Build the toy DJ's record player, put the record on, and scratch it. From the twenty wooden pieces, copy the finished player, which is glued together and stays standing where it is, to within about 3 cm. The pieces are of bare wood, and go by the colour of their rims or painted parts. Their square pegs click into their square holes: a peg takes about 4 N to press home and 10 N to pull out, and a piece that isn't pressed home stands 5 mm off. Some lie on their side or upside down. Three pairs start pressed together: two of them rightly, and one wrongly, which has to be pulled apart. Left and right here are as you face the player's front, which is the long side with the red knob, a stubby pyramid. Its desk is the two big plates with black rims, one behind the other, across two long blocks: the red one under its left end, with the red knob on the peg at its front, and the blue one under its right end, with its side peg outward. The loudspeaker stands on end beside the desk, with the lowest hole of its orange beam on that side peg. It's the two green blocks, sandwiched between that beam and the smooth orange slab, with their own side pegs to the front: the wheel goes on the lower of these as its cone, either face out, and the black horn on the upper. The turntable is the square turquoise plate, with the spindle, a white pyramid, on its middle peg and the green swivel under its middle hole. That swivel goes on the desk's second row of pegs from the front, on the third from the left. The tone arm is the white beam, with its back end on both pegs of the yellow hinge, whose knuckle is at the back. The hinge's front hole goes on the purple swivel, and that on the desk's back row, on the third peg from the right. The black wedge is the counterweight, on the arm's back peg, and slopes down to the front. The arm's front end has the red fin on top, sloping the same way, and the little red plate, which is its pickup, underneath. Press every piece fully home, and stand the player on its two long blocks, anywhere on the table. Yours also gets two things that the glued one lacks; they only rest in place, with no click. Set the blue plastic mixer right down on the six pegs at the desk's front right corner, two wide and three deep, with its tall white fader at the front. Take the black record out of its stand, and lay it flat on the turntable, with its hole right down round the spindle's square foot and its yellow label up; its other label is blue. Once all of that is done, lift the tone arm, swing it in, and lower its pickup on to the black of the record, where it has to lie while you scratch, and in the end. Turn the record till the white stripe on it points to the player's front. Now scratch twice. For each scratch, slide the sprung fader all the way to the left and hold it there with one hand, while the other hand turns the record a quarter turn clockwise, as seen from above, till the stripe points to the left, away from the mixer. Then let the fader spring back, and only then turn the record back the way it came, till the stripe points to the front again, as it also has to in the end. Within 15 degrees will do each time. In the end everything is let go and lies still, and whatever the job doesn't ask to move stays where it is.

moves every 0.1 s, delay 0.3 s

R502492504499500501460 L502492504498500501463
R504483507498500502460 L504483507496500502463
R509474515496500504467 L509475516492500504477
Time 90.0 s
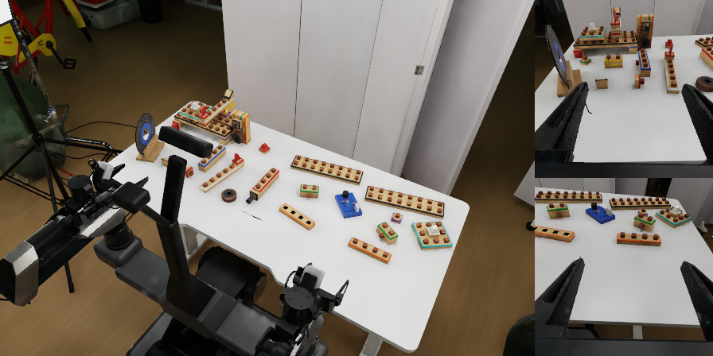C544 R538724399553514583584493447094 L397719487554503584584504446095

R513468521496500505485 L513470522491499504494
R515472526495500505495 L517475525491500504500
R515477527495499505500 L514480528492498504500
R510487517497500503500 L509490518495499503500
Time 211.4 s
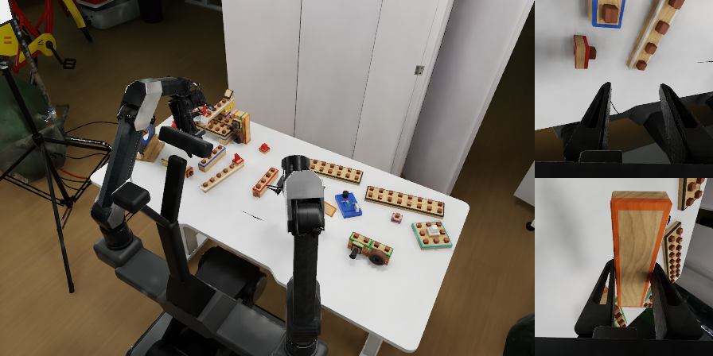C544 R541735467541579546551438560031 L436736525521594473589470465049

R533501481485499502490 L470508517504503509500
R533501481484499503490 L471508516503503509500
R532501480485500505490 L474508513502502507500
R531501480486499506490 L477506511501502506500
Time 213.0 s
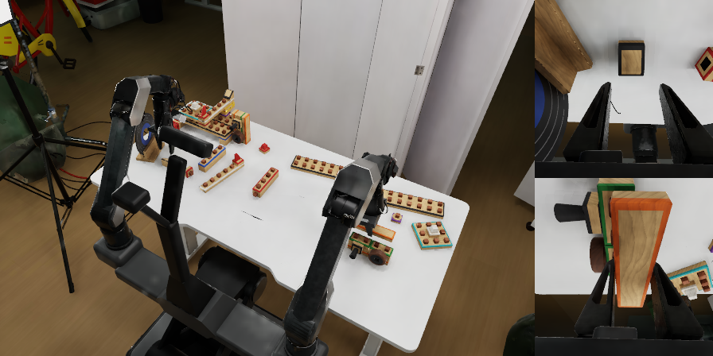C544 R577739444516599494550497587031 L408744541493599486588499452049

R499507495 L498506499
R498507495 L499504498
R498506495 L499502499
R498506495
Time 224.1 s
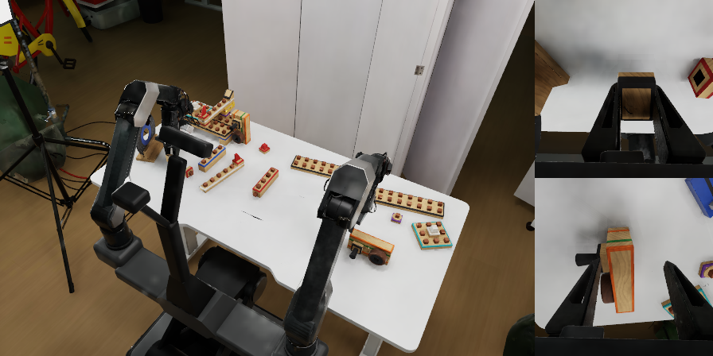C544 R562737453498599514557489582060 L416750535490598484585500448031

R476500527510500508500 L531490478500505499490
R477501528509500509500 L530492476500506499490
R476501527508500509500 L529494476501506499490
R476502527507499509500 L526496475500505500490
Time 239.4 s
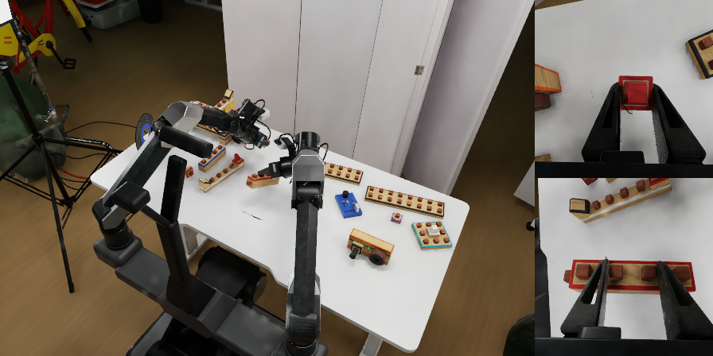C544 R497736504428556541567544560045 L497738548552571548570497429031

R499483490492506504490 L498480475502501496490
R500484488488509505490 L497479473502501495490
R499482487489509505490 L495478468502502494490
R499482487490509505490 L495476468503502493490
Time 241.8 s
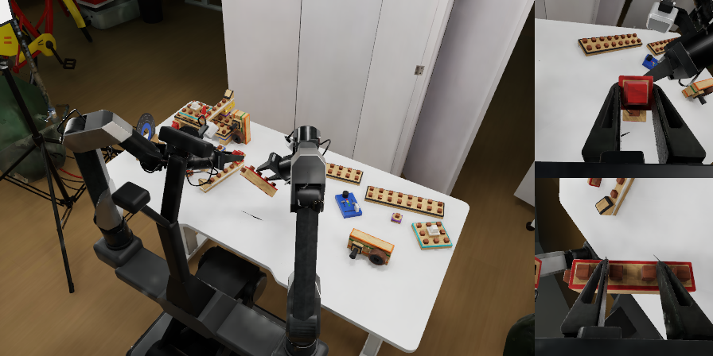C544 R497724489432563536568573500045 L478704487586526544551462423031

L499505494499501497490
L501506497
L502507499
L503509500
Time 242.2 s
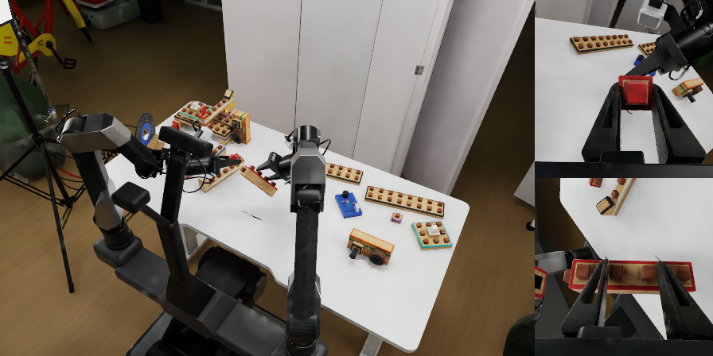C544 R497724489432563536568573500045 L477704484588522542547458423031

L503509501
L503509502
L502506501
L501503500
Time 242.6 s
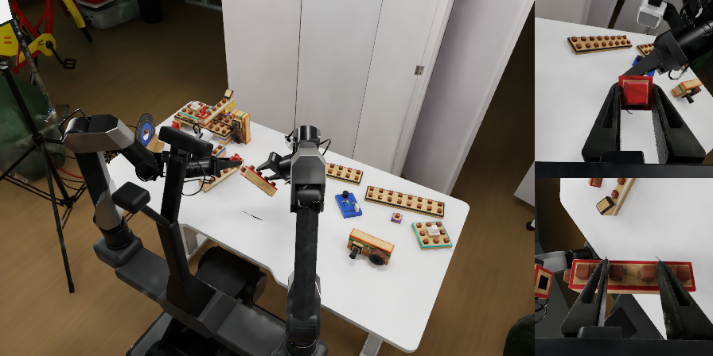C544 R497724489432563536568573500045 L478706484588521542547457423031

hold
hold
L501504501499501500490
L502507502
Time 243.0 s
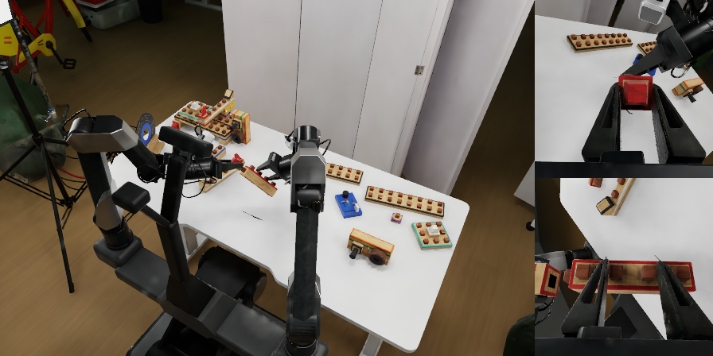C544 R497724489432563536568573500045 L478708484588522542547458423031

L502510504499501501490
L502510503
L502507503
L502505502
L502504501
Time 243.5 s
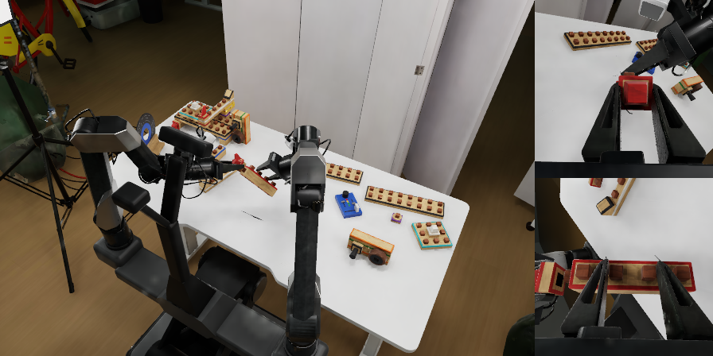C544 R497724489432563536568573500045 L479710485589522540546457422031

R499499500 L501504500
R498498500 L501505500
R497497500501499501490 L501506500500501502490
R497497500 L501505500
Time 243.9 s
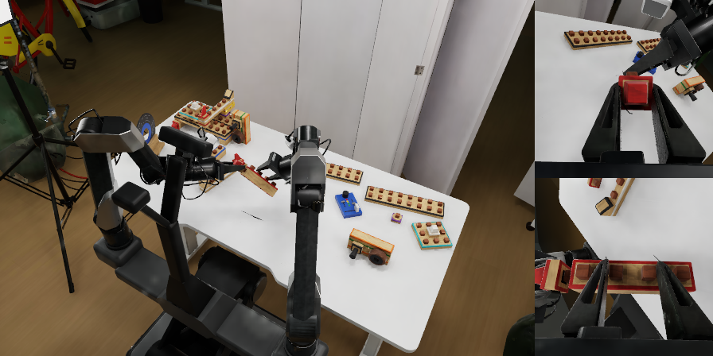C544 R497724490432564536568573499045 L480711485589522540545456422031

R497497500 L501504500
R496497500 L500505500
R496497500 L500506500
R497497500 L500506500
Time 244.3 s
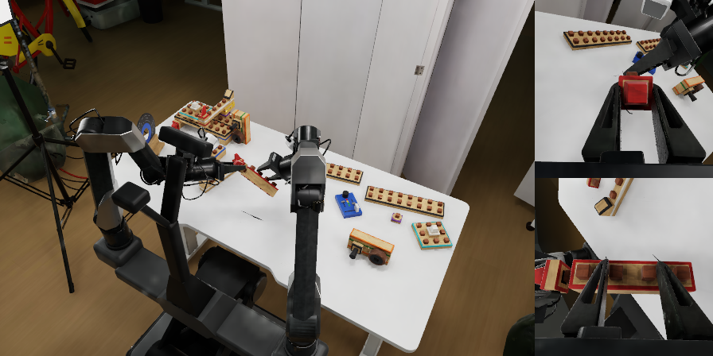C544 R497724489432564536568573499045 L480711485589521540545456422031

R497497500 L500505499
R497497500 L500505499
R497497500 L500504500
R497498500 L499503500499500501490
R498499500 L497503500
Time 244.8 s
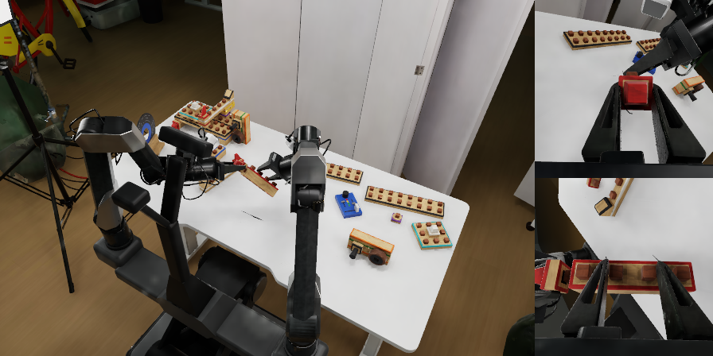C544 R497724490432564536568573499045 L480711485589522540545456422031

R498499499 L497504500
L497505500
L497506500
L497506500
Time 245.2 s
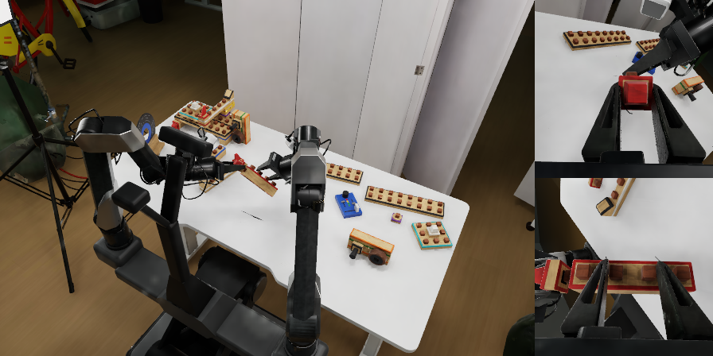C544 R497724490431563536568574500045 L480711485589521539545456422031

L496507500
L496507500
R501498500 L499507500
R500498500 L502506500499499502490
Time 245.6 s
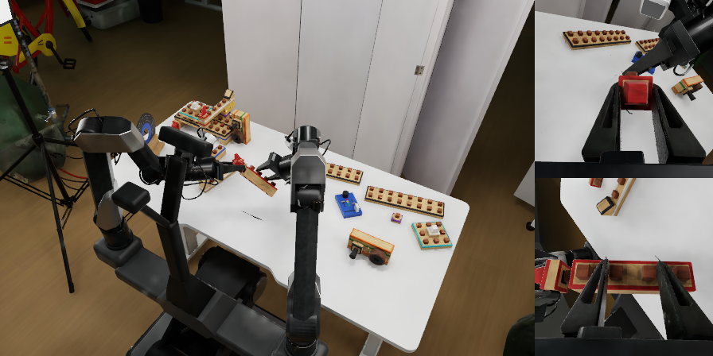C544 R496724489431563536568574500045 L479711485590521539544456422031

R500498500 L502506500
L501505500
L499503501
R502501501 L499503501
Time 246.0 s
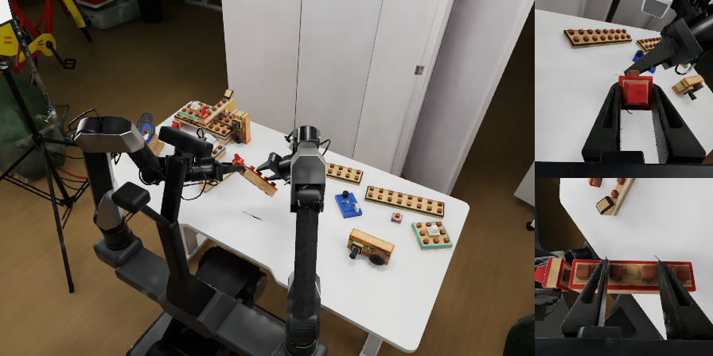C544 R496724489431563536567574501045 L480712485589522539545456422031

L499503501
L499504501
L499504501
L499503501
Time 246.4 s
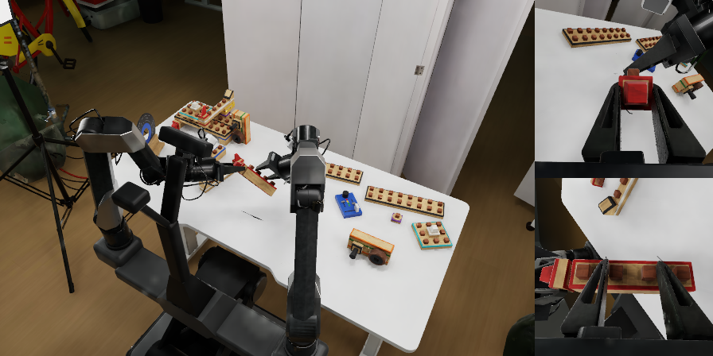C544 R496723489431563536568574501045 L480712485589522539545456422031

L499503501
L499502501
hold
hold
hold
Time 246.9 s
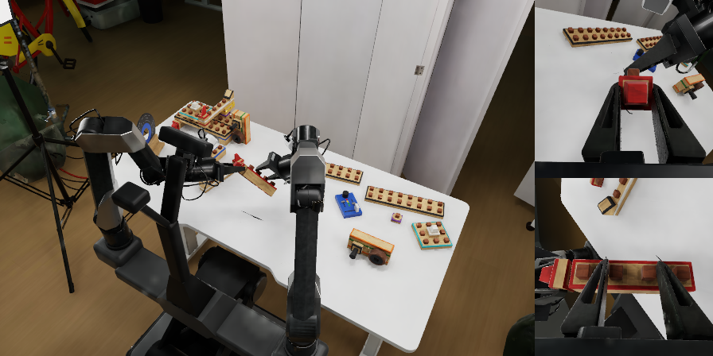C544 R496724489431563536568574500045 L480712485589523539545456423031

hold
L500500501500499501490
R501501500 L500498502
L500497503
L501496503
L501495503
L501495504
L502495504
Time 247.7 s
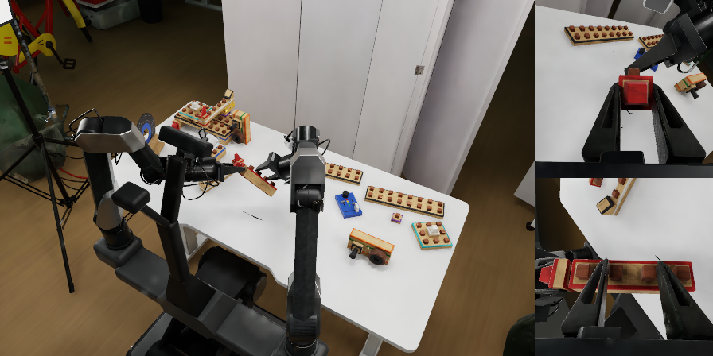C544 R496724490432563536568573500045 L480712485589524539546456423031

L502494504
R499499499 L501497503500499500490
R499499499 L500499501
R498499499
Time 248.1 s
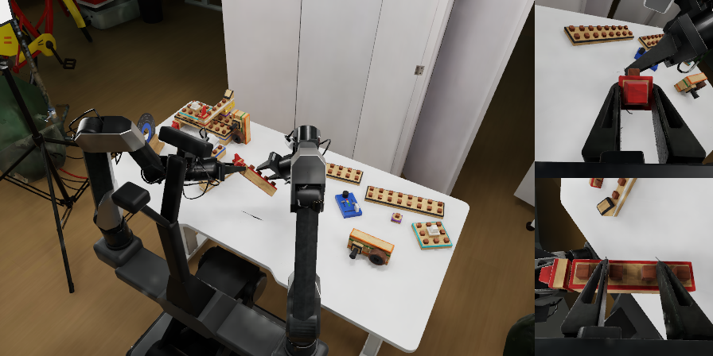C544 R497724490431563536568574500045 L480712485589525539546456423031

R498499499 L499499502
R498499500 L499499502
L500499502
L500499502
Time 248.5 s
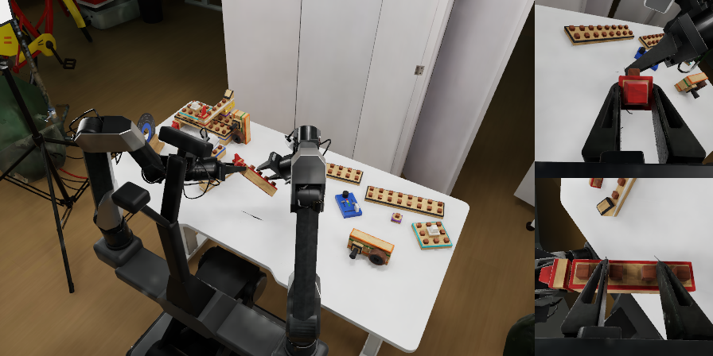C544 R497724490432563536568574500045 L480712485589525539546457423031

L500499502
L500499502
L500499502
R500500500 L497495501
L494493501
R501501500 L493491501501499500490
R504502500499501499490 L493491501
R506503500 L497491502
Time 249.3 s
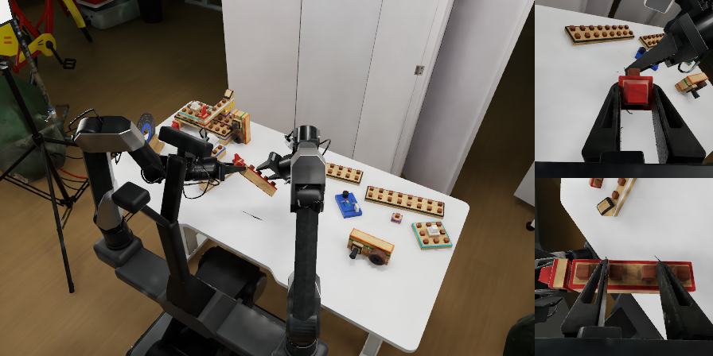C544 R496724490431563536568574501045 L480712485588526539547457423031

R507504500 L501490502501498498490
R507504500 L502493503
R506504500 L502495503
R505504501 L502496503
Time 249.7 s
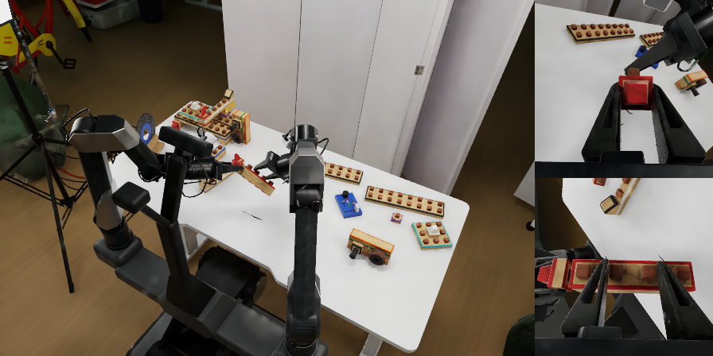C544 R495723489431563536568574501045 L478711485588527540548457423031

R504503501 L501495503
R502503501 L499495503
R502503501 L499494503
R502503501 L499494503
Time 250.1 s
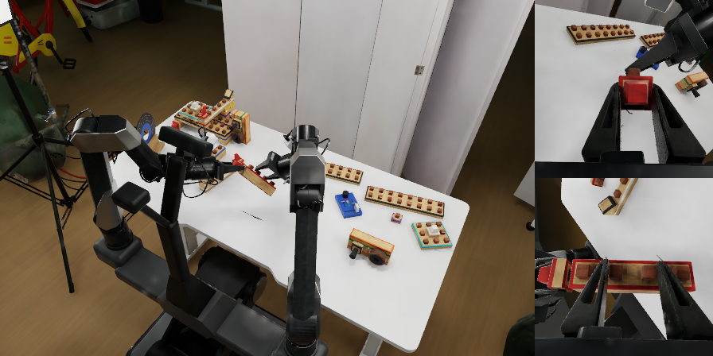C544 R496723489431563536568573500045 L479711485588526540547457423031

R502502501 L499494503
R502502501 L499494503
R502502500 L499495503
R501502500 L497495502
R502502501 L494494501500498499490
R502502501 L497493500
L501493498
R496500500 L507490494500503496490
R496500500 L508492495500503495490
R496500500 L507492495500503495490
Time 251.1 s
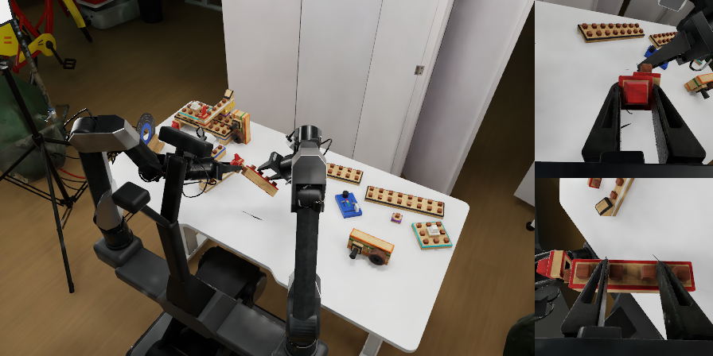C544 R498724490432564537568573499045 L477713487585530544553460425031

R497501500 L506492495500503497490
L504491494499503497490
L504491494499503497490
L504492494500503497490
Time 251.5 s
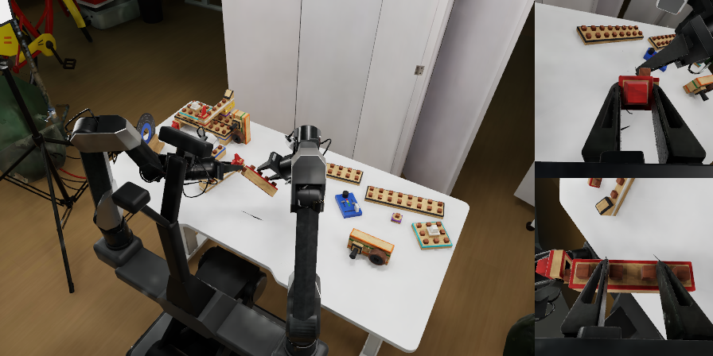C544 R497724489432564536568573499045 L478712487585528544552459425031

L504492494500503497490
L504493495500503497490
L503495497
L502497498
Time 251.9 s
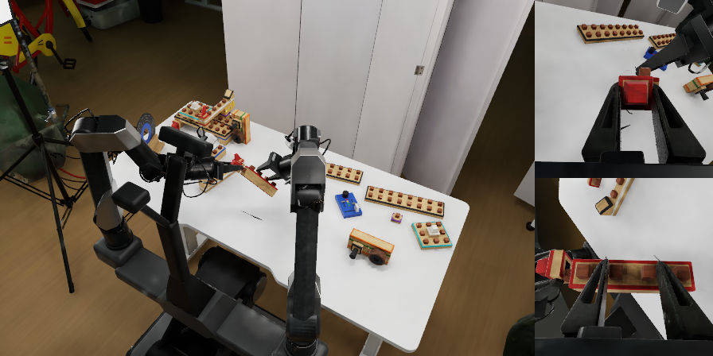C544 R497724490432564536568573500045 L478712487586528543551458425031

L501498499
L501498499
hold
hold
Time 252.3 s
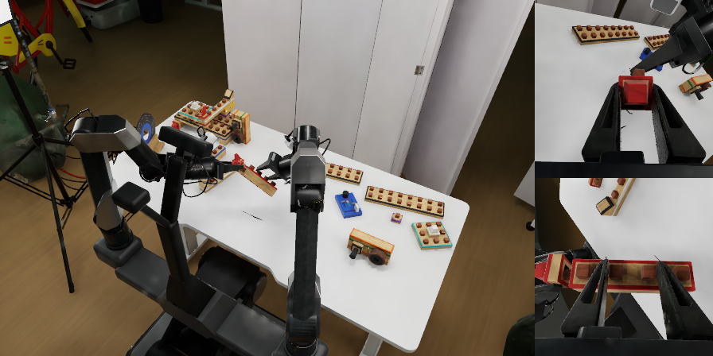C544 R496724490432564536568573500045 L479711486587526542549457424031

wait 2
L498498500
L497497501499501500490
L499497498
L501496497
L501497497
L501501499
L501503502
